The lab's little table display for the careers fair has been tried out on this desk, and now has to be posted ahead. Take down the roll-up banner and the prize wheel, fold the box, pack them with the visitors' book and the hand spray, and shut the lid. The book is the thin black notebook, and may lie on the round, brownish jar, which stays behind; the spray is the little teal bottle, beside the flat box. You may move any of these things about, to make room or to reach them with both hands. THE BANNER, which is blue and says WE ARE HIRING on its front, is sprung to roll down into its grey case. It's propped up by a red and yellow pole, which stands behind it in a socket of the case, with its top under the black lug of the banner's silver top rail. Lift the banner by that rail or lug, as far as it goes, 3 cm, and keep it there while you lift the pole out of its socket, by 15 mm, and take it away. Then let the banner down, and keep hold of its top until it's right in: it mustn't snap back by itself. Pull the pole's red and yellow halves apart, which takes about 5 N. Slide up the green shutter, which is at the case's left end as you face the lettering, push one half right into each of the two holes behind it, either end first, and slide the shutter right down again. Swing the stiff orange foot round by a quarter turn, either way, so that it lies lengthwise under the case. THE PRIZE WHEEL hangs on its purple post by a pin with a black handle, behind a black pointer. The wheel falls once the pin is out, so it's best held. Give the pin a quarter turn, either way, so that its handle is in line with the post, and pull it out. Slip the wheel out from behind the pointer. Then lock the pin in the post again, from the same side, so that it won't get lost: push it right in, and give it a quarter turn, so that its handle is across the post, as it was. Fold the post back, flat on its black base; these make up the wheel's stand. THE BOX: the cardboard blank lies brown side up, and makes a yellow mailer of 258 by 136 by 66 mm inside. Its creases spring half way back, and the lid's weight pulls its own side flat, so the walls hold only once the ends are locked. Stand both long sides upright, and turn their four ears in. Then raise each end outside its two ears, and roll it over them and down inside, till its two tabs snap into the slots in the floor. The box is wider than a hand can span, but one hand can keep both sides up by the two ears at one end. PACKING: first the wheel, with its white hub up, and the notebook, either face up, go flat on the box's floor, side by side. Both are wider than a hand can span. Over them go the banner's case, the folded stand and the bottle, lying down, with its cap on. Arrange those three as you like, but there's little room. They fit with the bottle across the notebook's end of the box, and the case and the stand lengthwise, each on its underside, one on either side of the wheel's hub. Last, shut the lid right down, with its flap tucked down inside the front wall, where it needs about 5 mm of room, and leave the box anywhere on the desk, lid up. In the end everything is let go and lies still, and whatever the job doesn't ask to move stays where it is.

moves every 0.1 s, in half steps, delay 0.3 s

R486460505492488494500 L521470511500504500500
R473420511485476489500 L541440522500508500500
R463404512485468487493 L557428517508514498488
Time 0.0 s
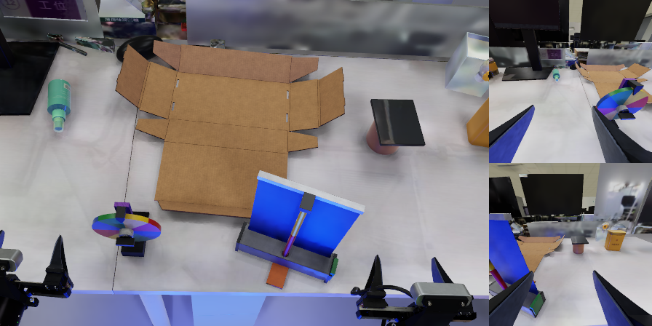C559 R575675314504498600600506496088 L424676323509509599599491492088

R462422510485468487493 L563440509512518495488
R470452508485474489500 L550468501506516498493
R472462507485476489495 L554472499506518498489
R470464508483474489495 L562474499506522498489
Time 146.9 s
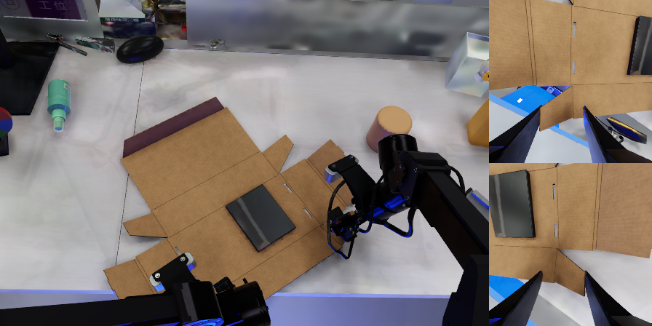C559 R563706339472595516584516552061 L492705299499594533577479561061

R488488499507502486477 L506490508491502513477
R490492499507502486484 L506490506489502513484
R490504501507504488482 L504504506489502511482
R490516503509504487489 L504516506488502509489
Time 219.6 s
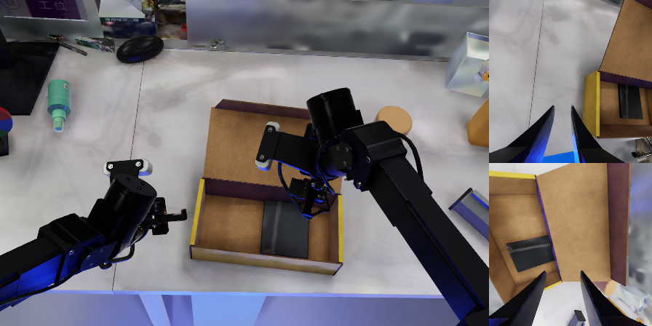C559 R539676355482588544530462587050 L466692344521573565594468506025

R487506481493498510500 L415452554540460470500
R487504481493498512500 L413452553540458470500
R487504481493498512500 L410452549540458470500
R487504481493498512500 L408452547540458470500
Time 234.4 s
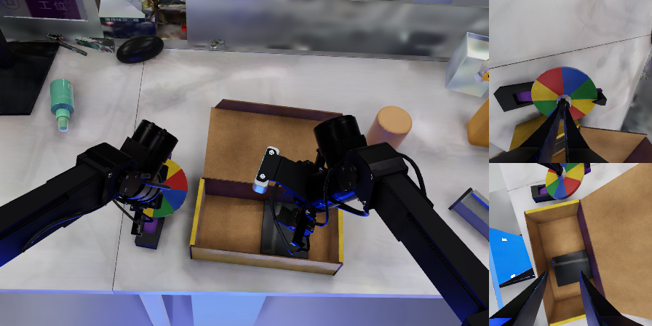C559 R529685339453586520537498593047 L467699352503591540507460591007

L495520476472500503494
L495520476474500503494
L497520476474502503494
L497522476474502503494
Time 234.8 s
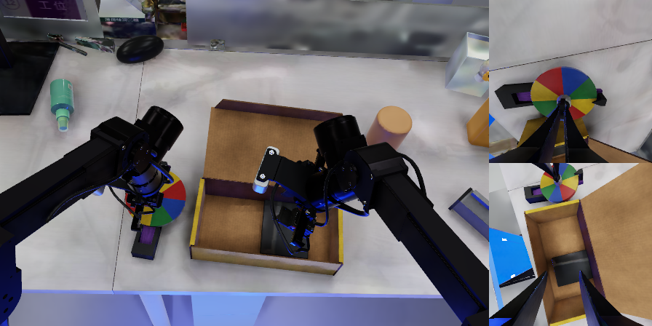C559 R529685339453586520537498593047 L467702349500598521508479597007

L497520476476500503494
L497516478482500503494
L497506486490502503494
L500502494
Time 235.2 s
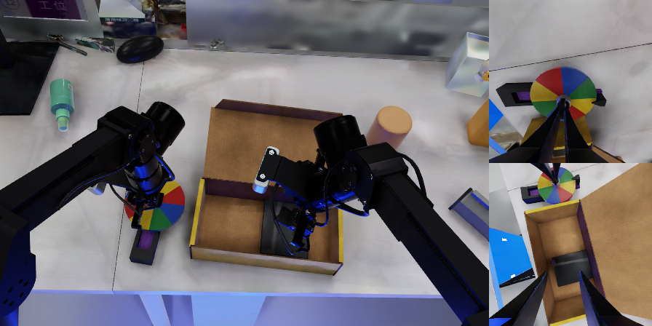C559 R529685339453586520537498593047 L466704347499600509508491599007

L500502496
L500500496
L500500496
L500502496
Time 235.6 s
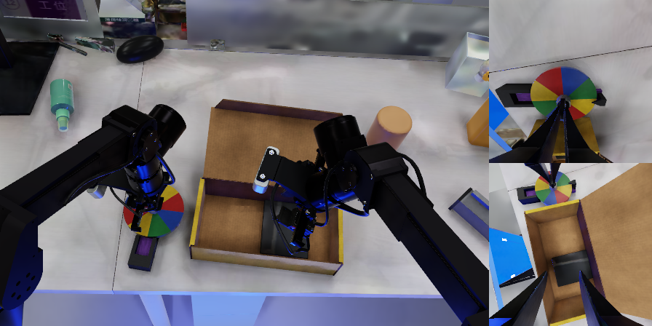C559 R529685339453586520537498593047 L466705346498600505508496600006

hold
hold
hold
L500500498500544500494
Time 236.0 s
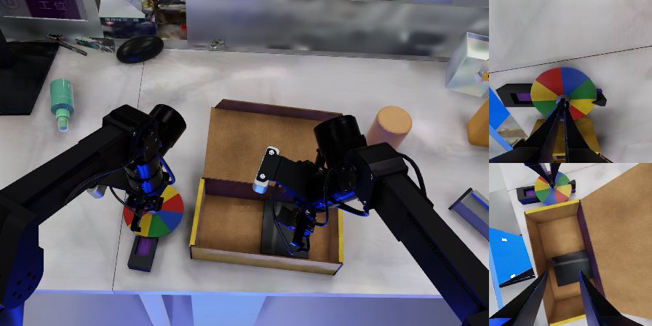C559 R529685339453586520537498593047 L466705346498600504508496600007

L500500498500588502494
L500500498502618504494
L498500498502626504495
L498500500502628504495
L500500500502628504495
L498500502502628506495
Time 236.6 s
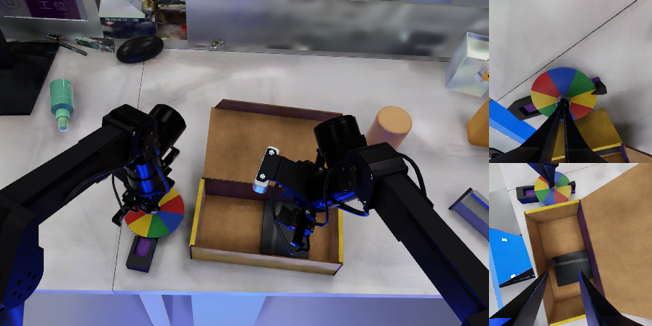C559 R529685339453586520537498593047 L465705347499600504548497588006

L498500502504628506495
L500500502504584504495
L500500504502540502495
L498500504502512502494
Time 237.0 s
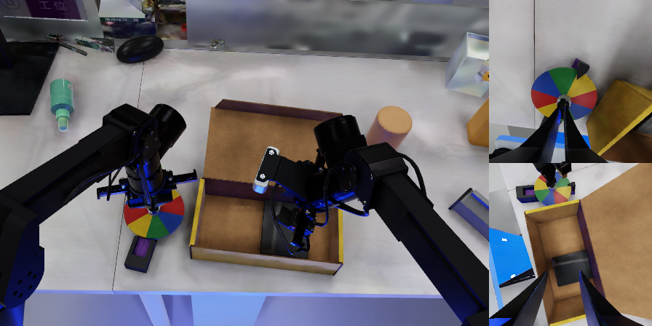C559 R529685339453586520537498593047 L466705349502600504598497519006

hold
L498494504
L498486504
L498480504
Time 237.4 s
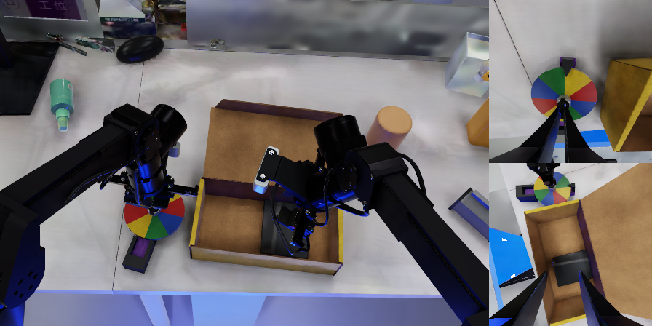C559 R529685339453586520537498593047 L467705350503600503600498492007

L500476506
L500466508
L500456508
L500448506
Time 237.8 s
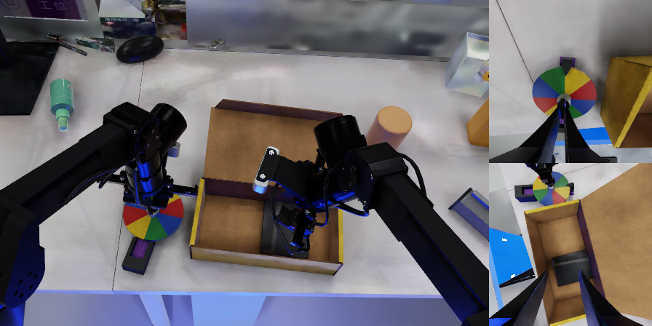C559 R529685339453586520537498593047 L467704349502600502600498492007

L502446506506500500494
L502462508506500498494
L502478508506498498494
L500488508506498500494
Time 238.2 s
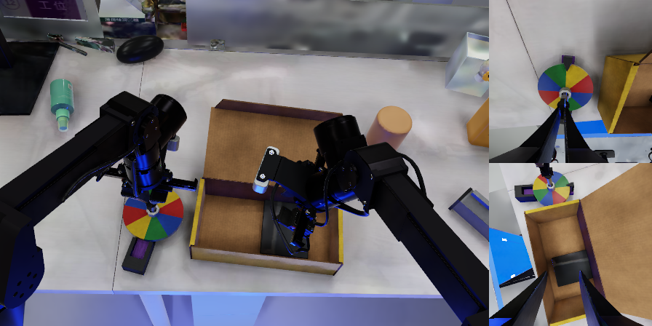C559 R529685339453586520537498593047 L467698349501600501600499492007

L503488510506498498494
L503488510508500498494
L503490510508500498494
L501492510506500500494
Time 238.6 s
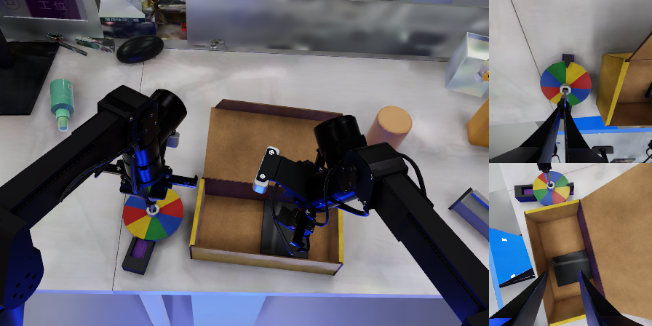C559 R529685339453586520537498593047 L467695349501600501600499492007

L500496506
hold
hold
hold
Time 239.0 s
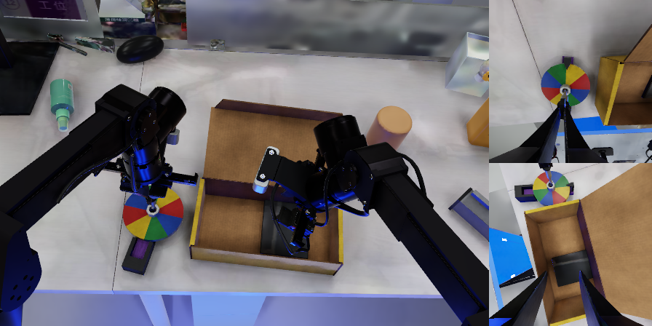C559 R529685339453586520537498593047 L467694350502600503600498492007

hold
L482478503
L462454506
L466458506
L452480506
L438502509
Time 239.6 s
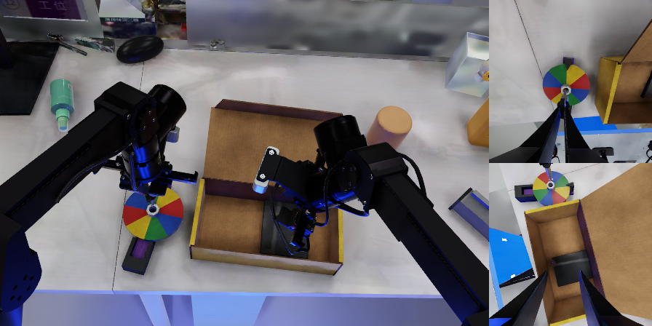C559 R529685339453586520537498593047 L467693350502600504600498492007

L433506512
R470504504500504500500 L431504516
R440508507500508500500 L435506515
R425512512500512500500 L437506515
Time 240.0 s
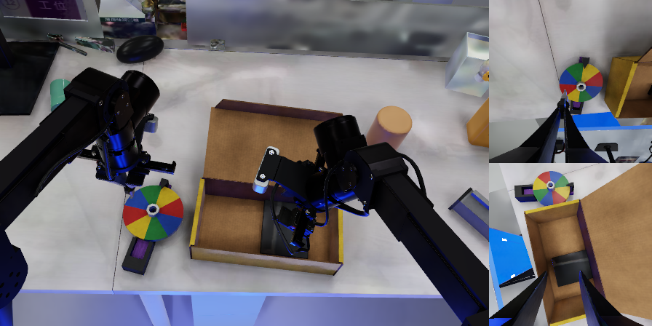C559 R529685339453586520537498593047 L458689352501600503600499492007

R427514516500514500500 L433506516
R429514518500516498500 L433506516
R431514516500516498500 L435506515
R429514516500516500500 L435506515
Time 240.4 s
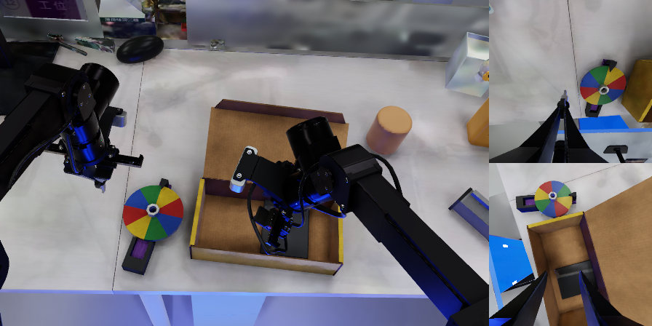C559 R519686339453585521540499592047 L442690355501600503600499493007

R427514516500516500500 L435508515500502500494
R429512516502516500500 L435510515
R429512516502516498500 L462508510
R427512518502516498500 L486504505
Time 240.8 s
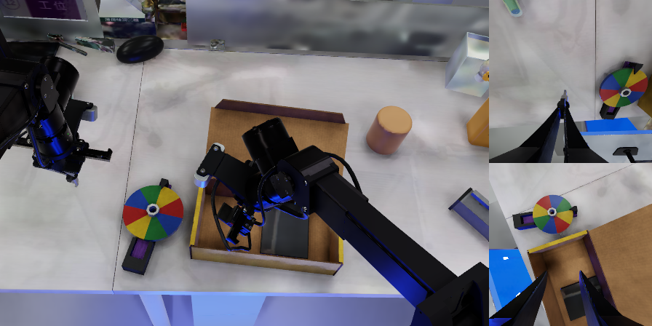C559 R507688341454586524546499589047 L431691358501600504600499493007

R429514516500516500500 L502500504
R429516514500516500500 L504500504
R435514513500516500500
R440512511502514498500
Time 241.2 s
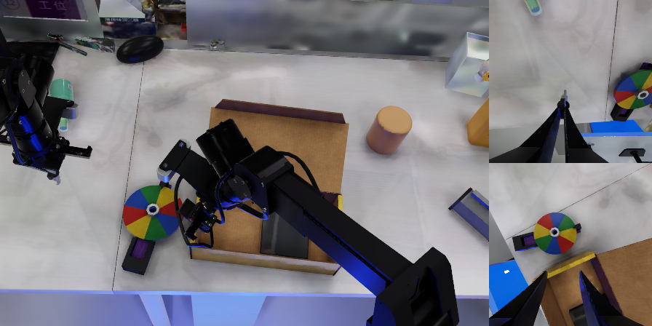C559 R493690343456586528552499585047 L422692359501600503600499493007

R458510508500512498500
R476520507500508498500
R488528507500506498500
R490528509
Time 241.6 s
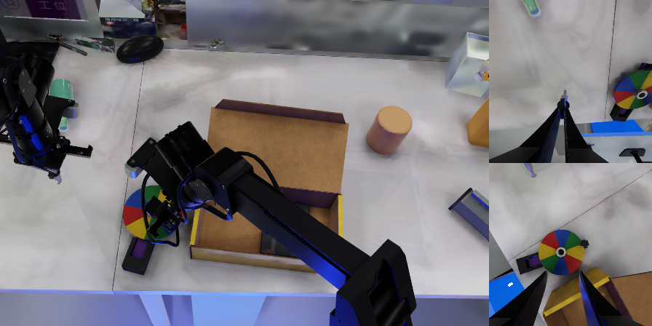C559 R479693344458585531558500581047 L422692360501600503600499493007

R490524507
R490520507
R492520506
R492520506502504498500
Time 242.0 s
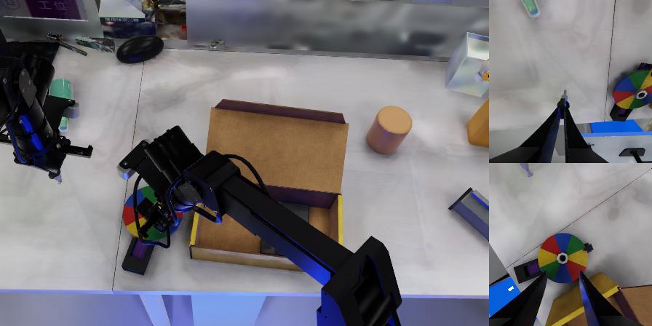C559 R476696344459586531560500580047 L422692360502600503600499493007

R492518504
R494516504
R496510504
R498508506
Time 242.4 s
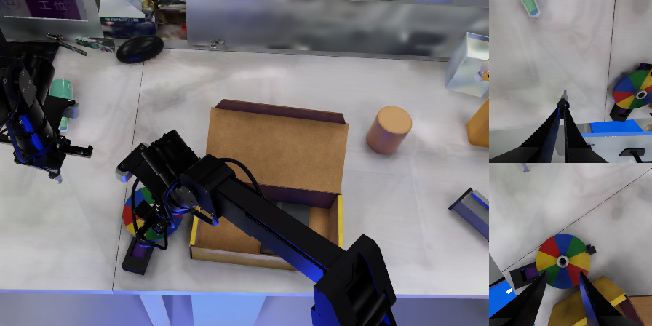C559 R475700345459586531561500579047 L422692360502600503600499493007

R500506504
R500506504
R500504504
R498504504
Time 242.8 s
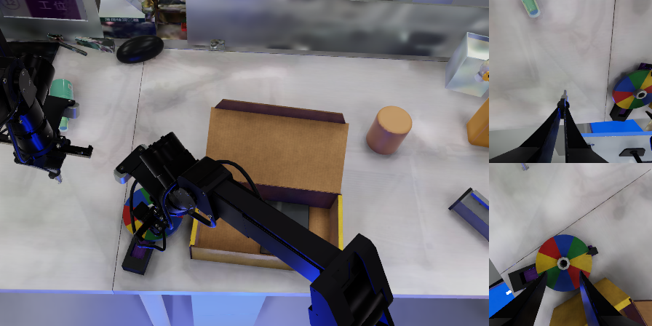C559 R474701345459586531561500579047 L422692360502600503600499493007

R498504502
hold
hold
hold
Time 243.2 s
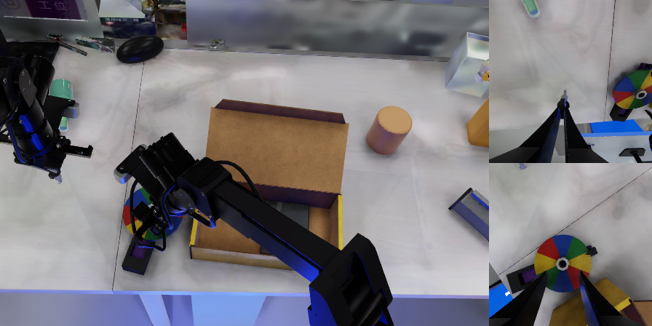C559 R474701345460586532561499579047 L422692360502600503600499493007

hold
R494514504
R486528507
R482538507
R480536505
R486518505
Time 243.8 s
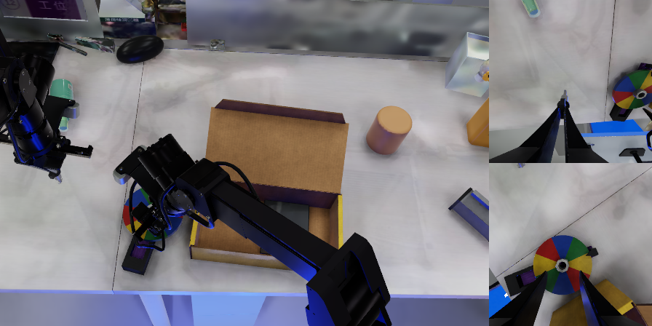C559 R473703345460586532562499579047 L422692360502600503600499493007

R494504504
R498498502500502500460
R500498502500502500460
R500498500500500500467
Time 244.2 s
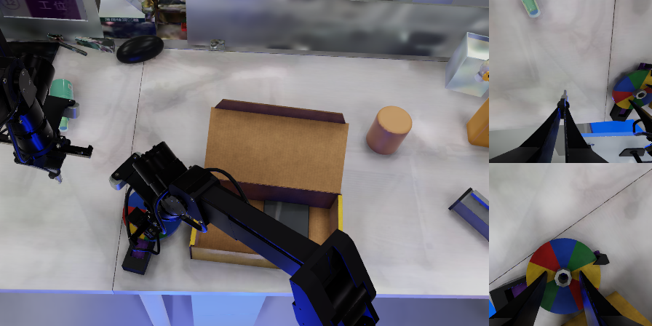C559 R471709346460586532562499579047 L422692360502600503600499493007

R500498498500500500477
R502498500500500500477
R502500500500500500477
hold
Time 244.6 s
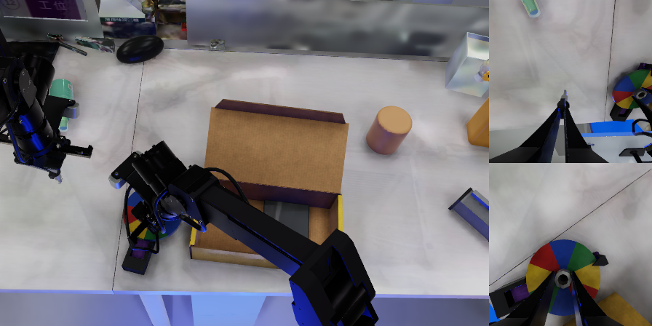C559 R470709346460586533562499578025 L422692360502600503600499493007

hold
R502496500494500502490
R502492502488500503490
R500488500484500505490
R498488500482500505490
R497494488488500503490
R493498474492498502490
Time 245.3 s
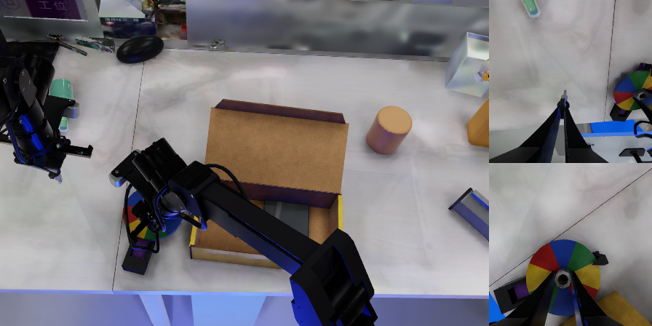C559 R471708346460587529562502578025 L422692360502600503600499493007

R488498467
R484486467
R491464474504500502490
R497440488510500501490
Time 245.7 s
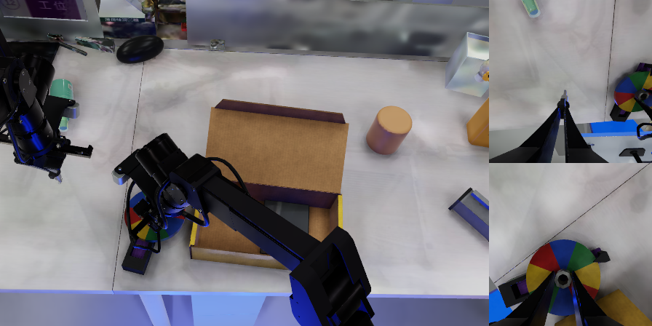C559 R471708345460588524563507578025 L422692360502600503600499493007

R502422498514502501490
R504420498514502499490
R520420495510494499490
R536414492504488500490
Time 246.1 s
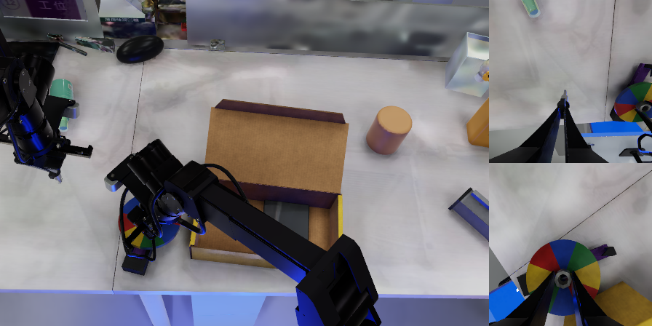C559 R470704340460588525562506578025 L422692360502600503600499493007

R556444497502478502490
R572480500502470502490
R560504501502472500490
R554506503504470502490
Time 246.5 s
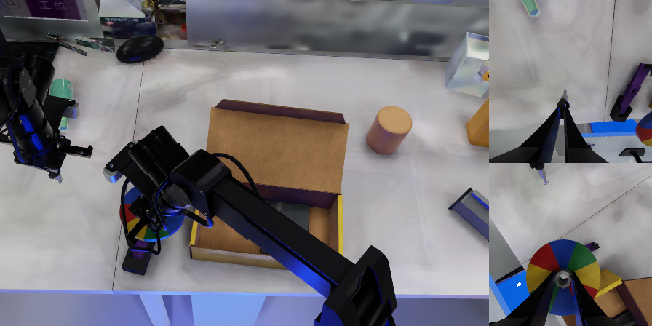C559 R474689339459587529559501581025 L422692360502600503600499493007

R554500501504466506490
R546496500504470506490
R550498503504472504490
R548500500504470504490
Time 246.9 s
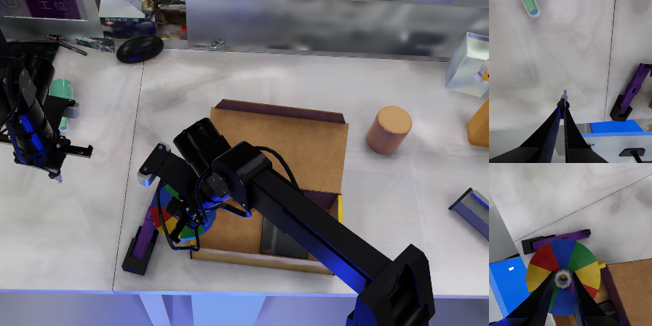C559 R488690340457588522545500589025 L422692360502600503600499493007

R546500498502470506490
R532498498502480504490
R522498497500484504490
R516500493500484504490
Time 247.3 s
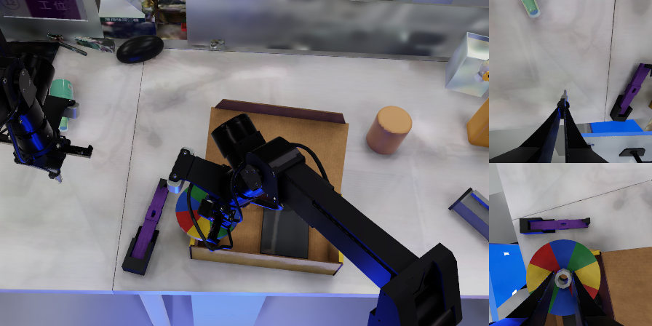C559 R498691341453587516531499595025 L422692360502600503600499493007

R518502493498486504490
R518502497500488504490
R512500495500490504490
R508498496500490504490
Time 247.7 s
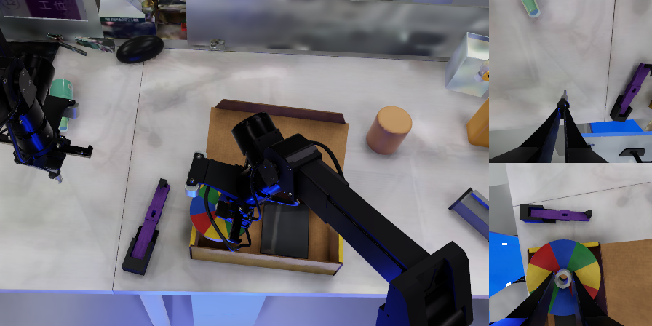C559 R504693342452587512522499597025 L422692360502600503600499493007

R508498496500490504490
R510498495498490506490
R508498496498492504490
R502496496498494504490
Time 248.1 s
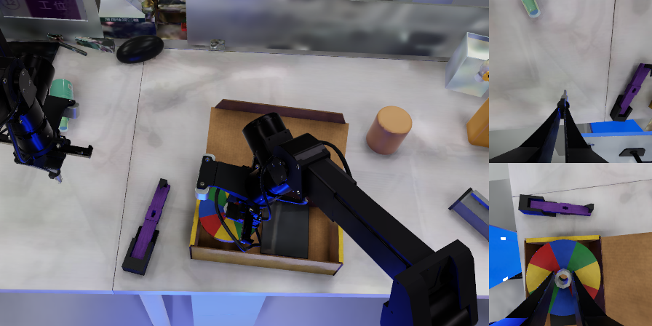C559 R507694342452587510518498598025 L422692360502600503600499493007

R498494494
R494494494
R494494496
R494494496
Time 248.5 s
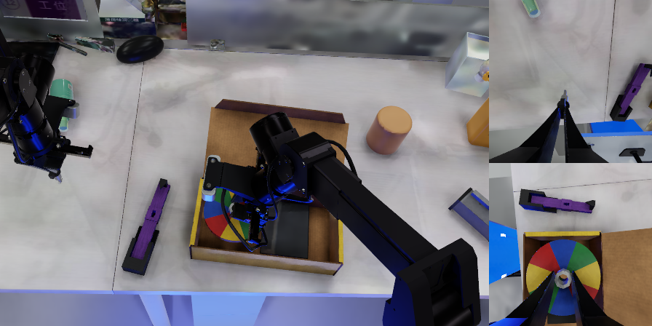C559 R509695343451587509515498599025 L422692360502600503600499493007

R496494496
R498496498
hold
hold
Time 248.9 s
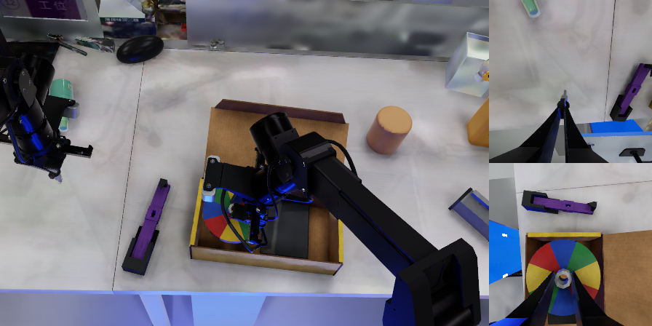C559 R509694342450587508514499599025 L422692360502600503600499493007

hold
R498502500
R498506498502500502490
R498534498
R498560498
R498572500
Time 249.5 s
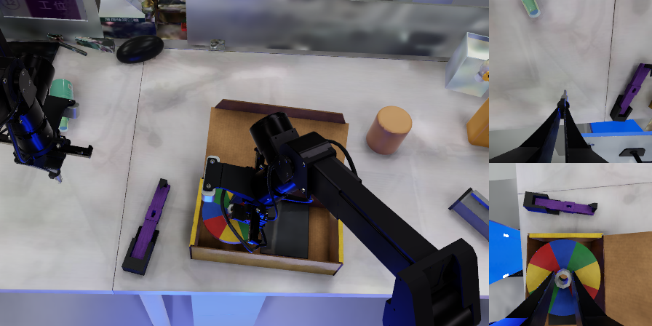C559 R508694342450586508514499599025 L422692360502600503600499493007

R496576502
R496560500
R496540498
R496528496
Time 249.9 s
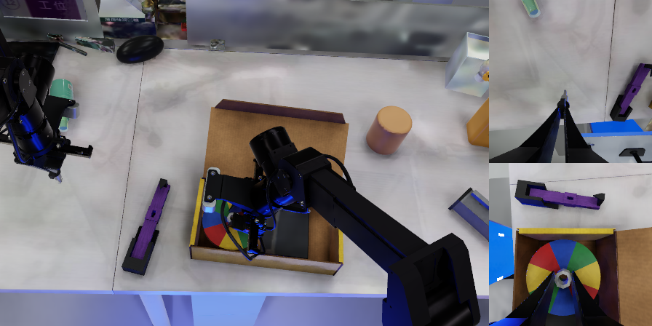C559 R508704341449586508514499599025 L422692360502600503600499493007

R498530494
R500524494 L528504493500502500494
R500516498 L557506485
R498510500 L567504482500504498494
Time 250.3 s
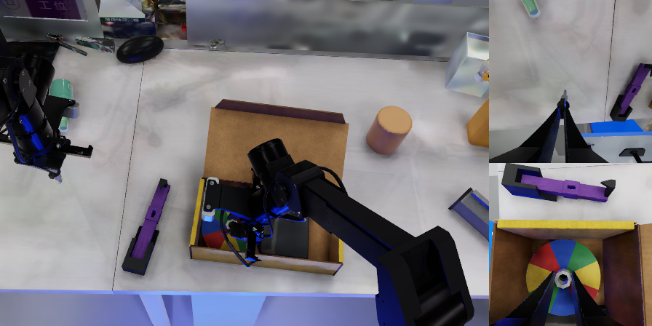C559 R508710341449585509513498599025 L422692360502600503600499493007

R500510500498502498517 L565500485
R500510498498502498517 L565500485502500500494
R500508498498502498514 L561502485
R510478497 L559502485500500500494
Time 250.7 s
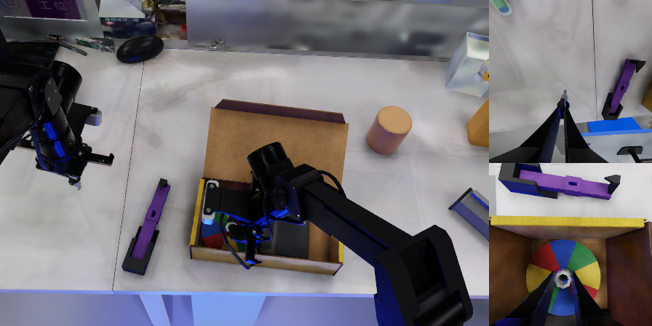C559 R508711340449585509513498599025 L433693357502600502599498489007

R520448497 L555500485
R526426497 L557502485500500502494
R518442499 L539502488
R532454494 L540504490
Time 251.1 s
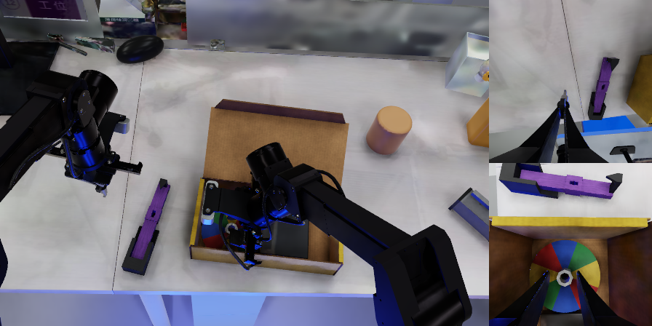C559 R508710340449586508514499599040 L445694354503600502599497487007

R548454494498502498500 L548504490500500502494
R558442495500506500500 L561506487
R538458498 L542504490
R546480496500504500500 L528512493
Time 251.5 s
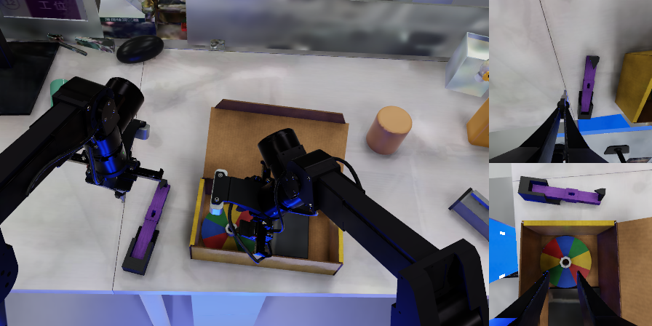C559 R513700340450586508515499599040 L454694352503600502599498486007

R562492495498508498500 L526520495500498502494
R582490498498512498500 L534530492
R556492497500508498500 L526522493
R552496495500506498507 L508510498
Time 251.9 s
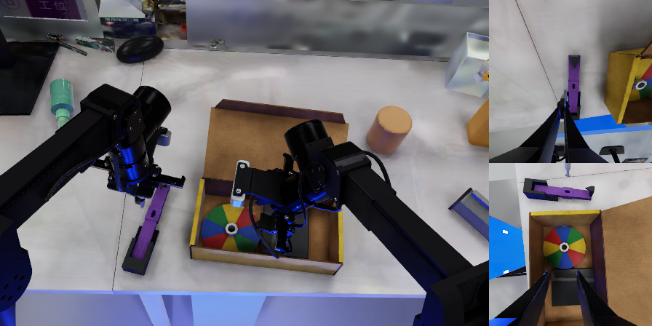C559 R522693340450586511519499598040 L463696350503600502599498485007

R562500495500508500507
R582502498500512498500 L494502502
R556500497500508498500 L494502502
R552500495498506500500 L496502500
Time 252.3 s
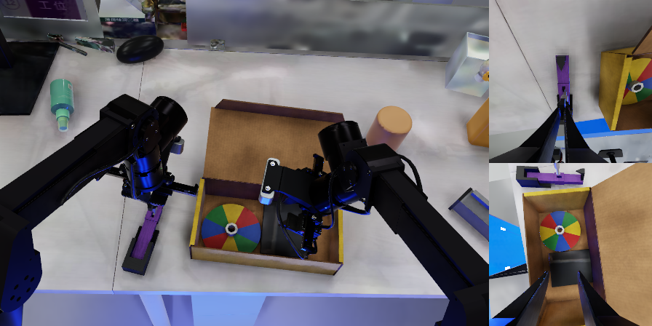C559 R532692340451586514525499597042 L468699349503600502599498484007

R562502495498508500500 L496502500
R582502496498512498500
R554500495500506498500
R552500495500506500505
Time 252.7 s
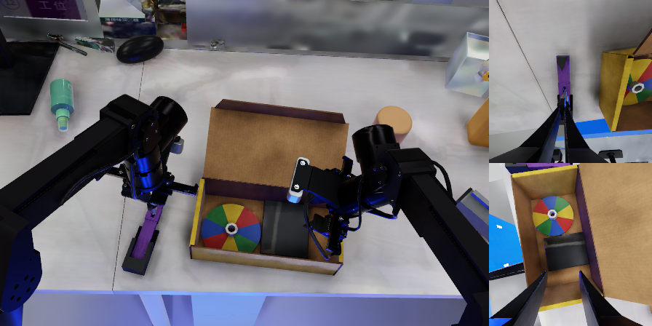C559 R546693340453586517533499595046 L467699349502600502599498484007

R562502495500508500505
R580502496498512498500
R554500493498506498500
R552500493498506500500
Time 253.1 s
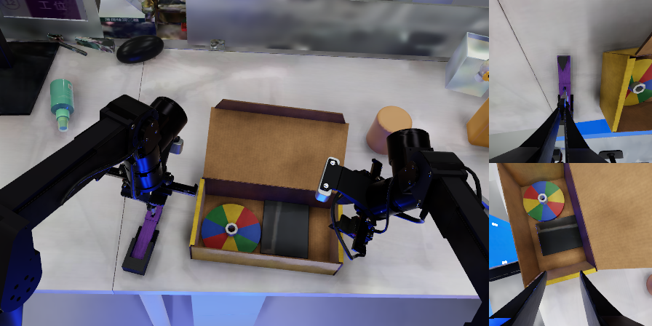C559 R558693340454587521539499592049 L467699349502600502599499484007

R562502497500508500500
R578502498500512498500
R552502497498508500500
R552502495498506500506
